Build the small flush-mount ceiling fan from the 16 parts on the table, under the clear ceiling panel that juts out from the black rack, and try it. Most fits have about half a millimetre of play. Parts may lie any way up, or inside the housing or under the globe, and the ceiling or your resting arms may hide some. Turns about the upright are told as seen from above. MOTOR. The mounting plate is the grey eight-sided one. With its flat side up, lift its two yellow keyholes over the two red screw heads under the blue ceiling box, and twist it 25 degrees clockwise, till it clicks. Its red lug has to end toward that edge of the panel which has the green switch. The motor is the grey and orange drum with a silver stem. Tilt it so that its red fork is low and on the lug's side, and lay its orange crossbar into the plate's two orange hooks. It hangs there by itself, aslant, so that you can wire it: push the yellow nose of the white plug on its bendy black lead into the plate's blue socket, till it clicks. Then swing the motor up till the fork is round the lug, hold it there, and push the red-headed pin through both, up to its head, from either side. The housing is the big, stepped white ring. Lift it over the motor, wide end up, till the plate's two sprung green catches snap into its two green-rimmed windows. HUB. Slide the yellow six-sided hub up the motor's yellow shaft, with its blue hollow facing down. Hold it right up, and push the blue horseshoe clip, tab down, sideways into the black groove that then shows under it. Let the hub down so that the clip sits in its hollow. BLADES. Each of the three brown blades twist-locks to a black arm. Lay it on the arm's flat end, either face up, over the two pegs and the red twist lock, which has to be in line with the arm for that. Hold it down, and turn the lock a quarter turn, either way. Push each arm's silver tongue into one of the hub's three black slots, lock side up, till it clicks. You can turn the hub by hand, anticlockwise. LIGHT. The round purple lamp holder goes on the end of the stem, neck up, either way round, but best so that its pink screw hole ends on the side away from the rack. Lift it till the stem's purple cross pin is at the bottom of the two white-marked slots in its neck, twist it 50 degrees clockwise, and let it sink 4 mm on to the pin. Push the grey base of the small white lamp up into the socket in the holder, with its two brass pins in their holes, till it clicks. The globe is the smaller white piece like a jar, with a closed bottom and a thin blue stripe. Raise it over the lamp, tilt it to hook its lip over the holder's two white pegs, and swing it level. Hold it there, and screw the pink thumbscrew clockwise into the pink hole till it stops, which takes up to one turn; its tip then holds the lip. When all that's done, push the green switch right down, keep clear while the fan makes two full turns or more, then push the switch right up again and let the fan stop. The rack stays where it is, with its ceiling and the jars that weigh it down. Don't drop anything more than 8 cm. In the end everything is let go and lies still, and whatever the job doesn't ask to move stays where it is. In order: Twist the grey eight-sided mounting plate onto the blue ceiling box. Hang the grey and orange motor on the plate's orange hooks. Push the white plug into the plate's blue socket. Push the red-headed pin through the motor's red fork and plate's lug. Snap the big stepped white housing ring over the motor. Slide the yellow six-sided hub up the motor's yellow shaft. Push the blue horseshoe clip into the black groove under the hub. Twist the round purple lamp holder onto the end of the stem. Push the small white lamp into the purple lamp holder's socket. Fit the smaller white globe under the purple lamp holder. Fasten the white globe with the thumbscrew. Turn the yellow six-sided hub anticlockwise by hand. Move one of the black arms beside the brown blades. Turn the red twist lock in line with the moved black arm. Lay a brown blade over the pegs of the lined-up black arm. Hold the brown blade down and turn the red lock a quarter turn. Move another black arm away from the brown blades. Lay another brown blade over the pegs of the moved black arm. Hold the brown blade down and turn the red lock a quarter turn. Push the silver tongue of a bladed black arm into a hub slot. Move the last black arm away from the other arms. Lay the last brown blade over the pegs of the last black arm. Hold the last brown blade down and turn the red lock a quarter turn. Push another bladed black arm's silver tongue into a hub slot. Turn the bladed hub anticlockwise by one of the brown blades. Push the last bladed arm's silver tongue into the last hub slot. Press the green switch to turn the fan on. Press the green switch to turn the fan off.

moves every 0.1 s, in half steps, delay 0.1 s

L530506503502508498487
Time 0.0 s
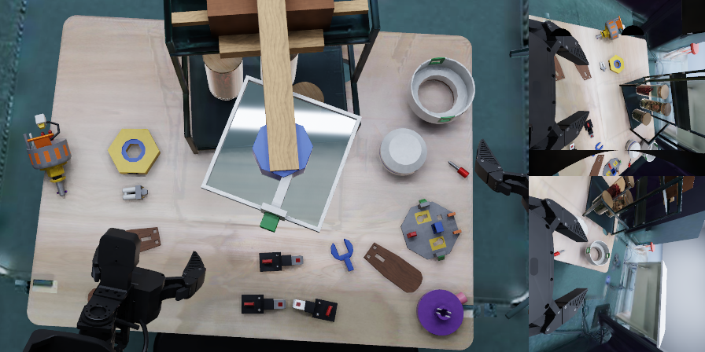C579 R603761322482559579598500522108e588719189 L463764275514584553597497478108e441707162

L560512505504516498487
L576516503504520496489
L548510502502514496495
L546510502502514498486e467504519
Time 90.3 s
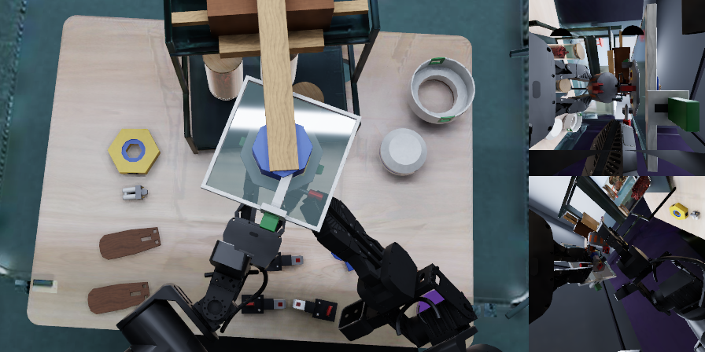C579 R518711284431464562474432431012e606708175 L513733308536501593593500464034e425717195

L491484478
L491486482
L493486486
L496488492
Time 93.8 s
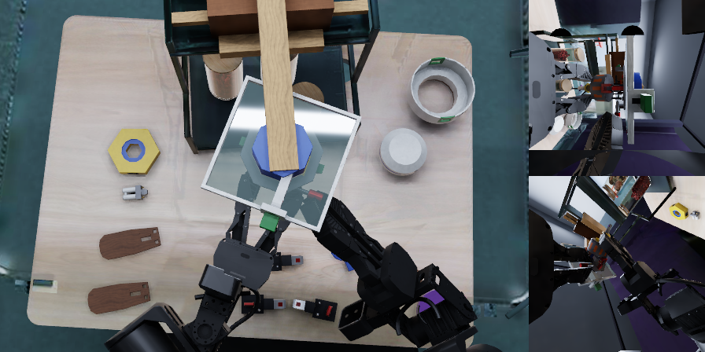C579 R518711284431464562474432431012e606708175 L510729301536500593593500464034e420713190

L496496494
L496494492
L496496494
L498494494
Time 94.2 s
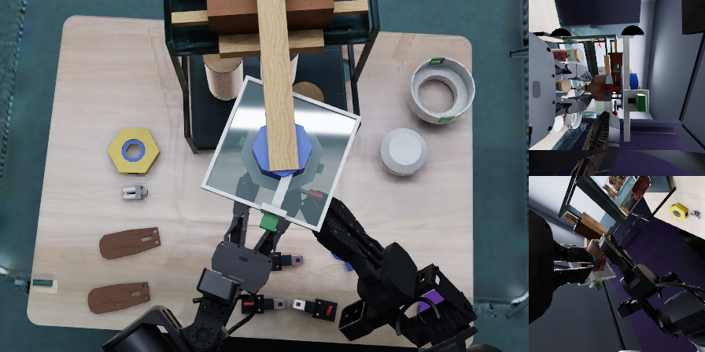C579 R518711284431464562474432431012e606708175 L510728299536500593593500464034e419712189

L498492492
L498492494
L498494498
L498496500
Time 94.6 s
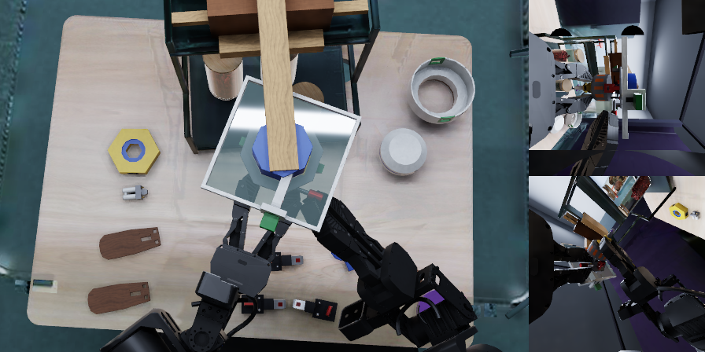C579 R518711284431464562474432431012e606708175 L509727298536500593593500464034e418712189

hold
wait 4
R494500502
R490500502
R490500502500498498490
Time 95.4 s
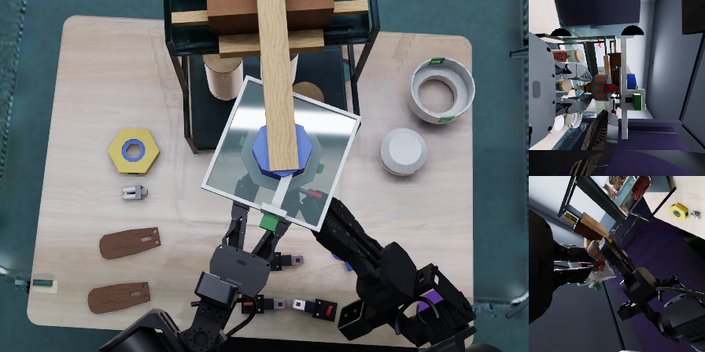C579 R517711284431464562474432431012e606708175 L509727298536500593593500464034e418711189

R488502505
R486500505
R488500503498498498490
R494500500
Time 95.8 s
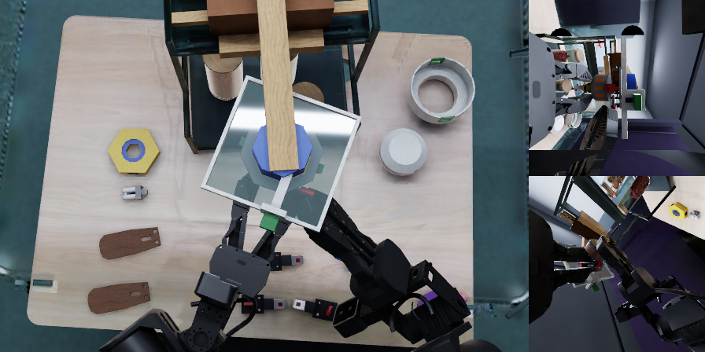C579 R515712285430465562474432431012e605709176 L509727298536500593593500464034e418711189

R500498500
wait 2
R496500502
R490500504
R490500504
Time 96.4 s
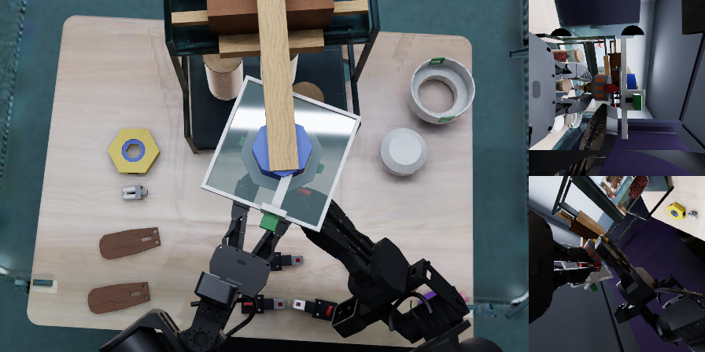C579 R514712285429466562474432432012e605709177 L509727298536500593593500464034e418711189

R488498505
R488498507
R490498506
R490498506
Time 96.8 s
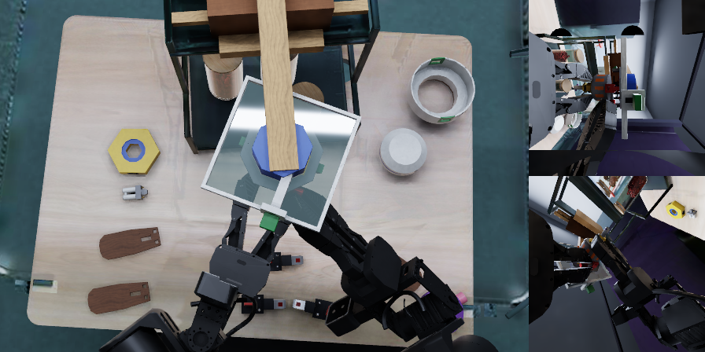C579 R511712286429466561474432432011e603710178 L509727298536500593593500464034e418711189

R488498509
R490498508
R490498508
R500500500
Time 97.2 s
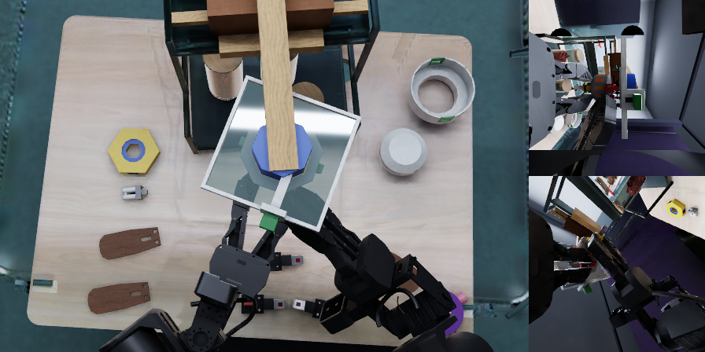C579 R509712286429466561474432431011e602711179 L509727298536500593593500464034e418711189

R500500500
hold
hold
hold
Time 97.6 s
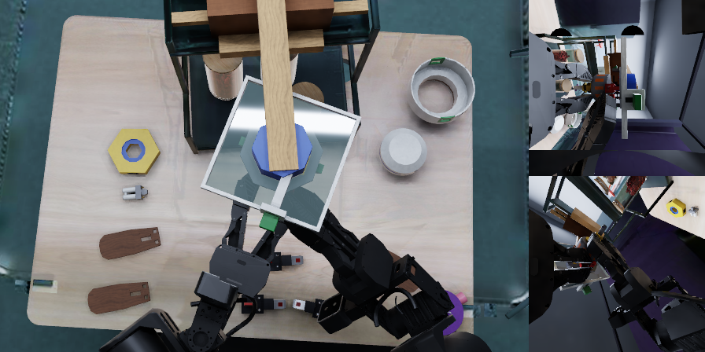C579 R509712286429465561474432432011e601712179 L509727298536500593593500464034e418711189

R496500504
R492498508
R492498508
R500500500
R500500500
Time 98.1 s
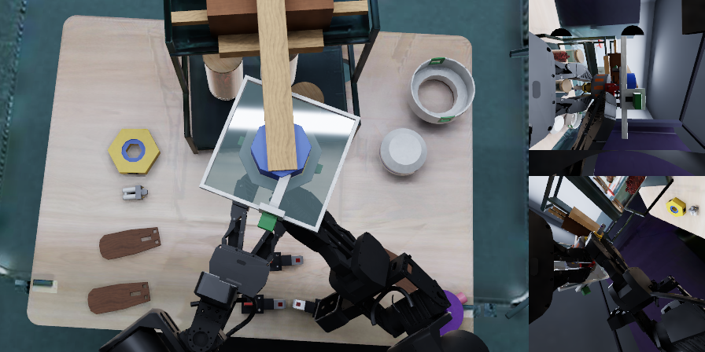C579 R508712287429465561474432431011e601712179 L509727298536500593593500464034e418711189

hold
hold
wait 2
R500500500500500500514
L502502500
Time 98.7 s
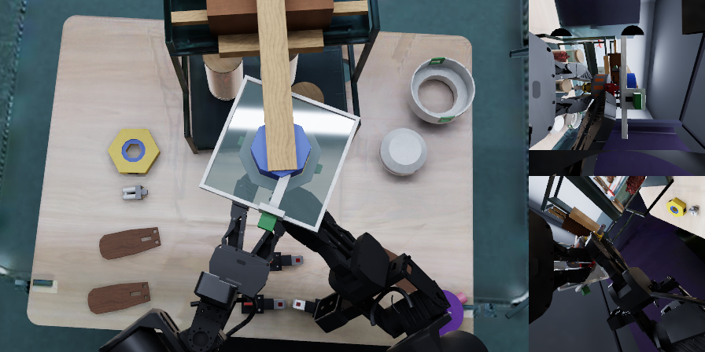C579 R508712287429465561474432431012e601712179 L509727298536500593593500464034e418711189

R504500500500500500506 L502504500
R510504502 L502504498
R518504499 L502504498
R522504495 L502504498
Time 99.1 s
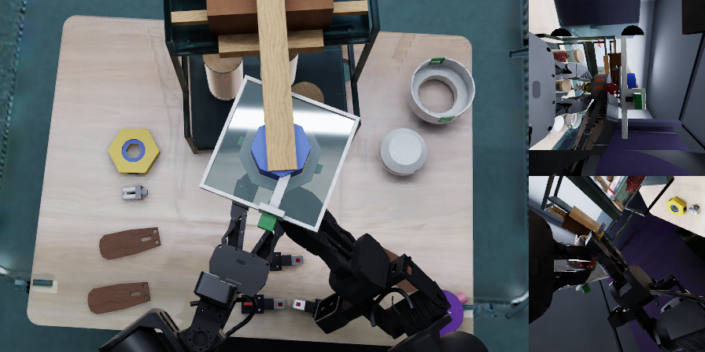C579 R508712286429465561474432431019e601712179 L509727298536500593593500464034e418711189

R518500493 L502504498
R514500493 L502504498
R514498493
R512498493
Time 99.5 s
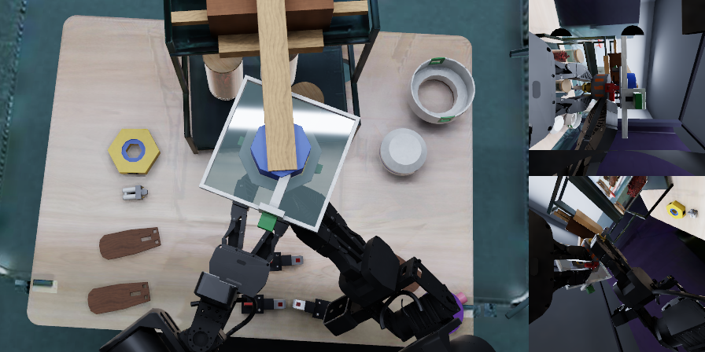C579 R512712286429466562474432432018e603711178 L509727298536500593593500464034e418711189

R508498496
R508500496500498500492
R510500496500498500492
R508500496500498500494
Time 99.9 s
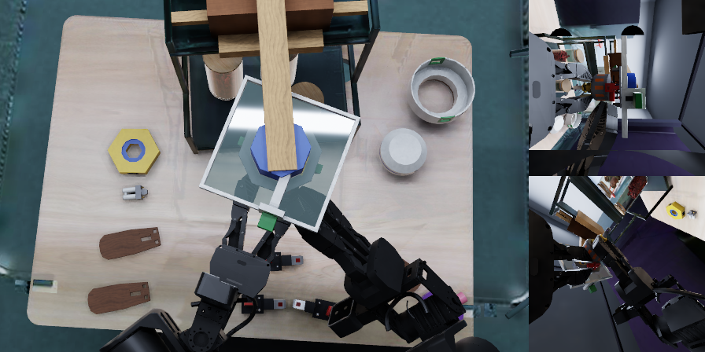C579 R513712285429466562474432432015e604710177 L509727298536500593593500464034e418711189

R502498496500500500487
R500498498500500500488
R500500498500500500493
hold
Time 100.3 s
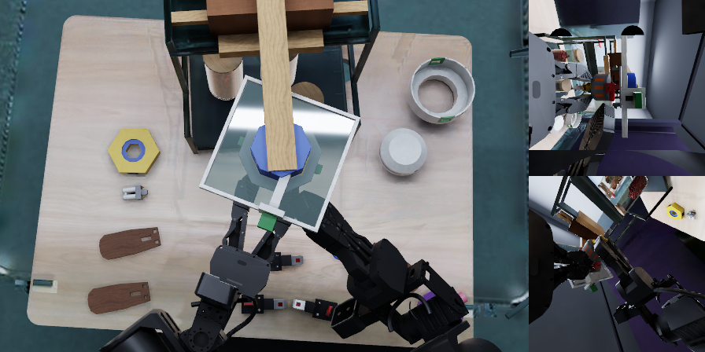C579 R514712285429466562474432432000e605709177 L509727298536500593593500464034e418711189

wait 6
R496498500
R490500502
R488500505
R488500507
R488500507
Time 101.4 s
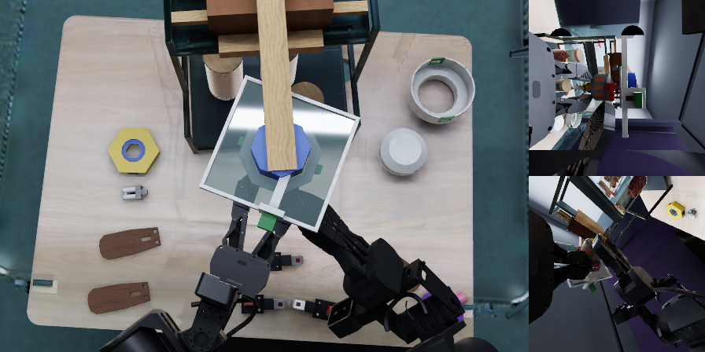C579 R512712285429466561474432432000e604710177 L509727298536500593593500464034e418711189

R488500505
R492502502
R496502502
R500500500
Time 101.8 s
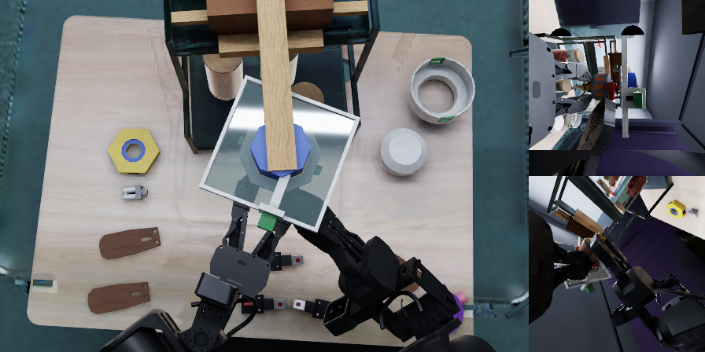C579 R511712285429465562474432432000e603710178 L509727298536500593593500464034e418711189

hold
R502500498
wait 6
R528502493 L493508488
R555504484 L489514474
R558516495488506505514 L484516457
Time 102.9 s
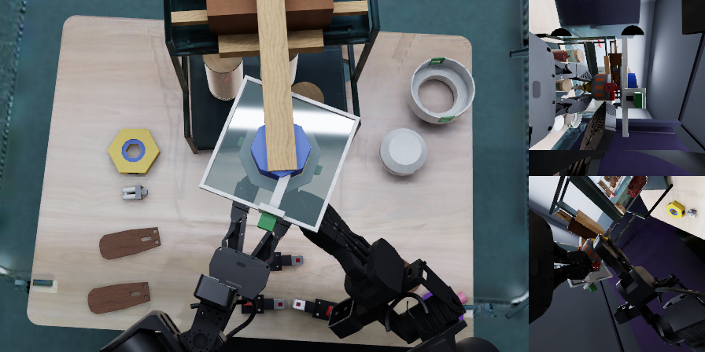C579 R515712284429465561474432432000e605709177 L509728297536499593593500464034e417711188

R547526512476512509506 L482518449
R537532520468514511506 L482518445
R533534525466514511500 L480516445
R531534527467514513500 L488512464
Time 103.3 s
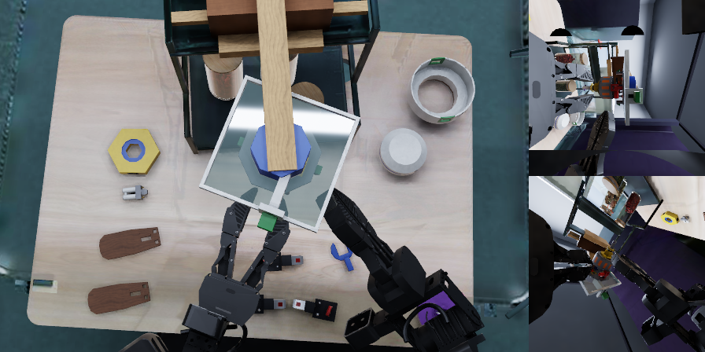C579 R524717287437473572474419447005e608706172 L505729288536499593593500464034e414707184

R531532529469516513500 L497510486
R531532529469516513505 L500504496
R531532529467516513505 L500504498
R531530529467516513505 L500504498
